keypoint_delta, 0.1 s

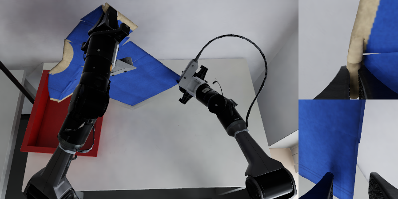R 123 811 458, -43 55 72, 53 -49 69, 35. L -91 446 420, 13 -8 99, -74 65 15, 11. Camera 1035, 0 91 42, 100 0 0

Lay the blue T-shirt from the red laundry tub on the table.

R498504504518483522482518474 L500500500508492498491507502
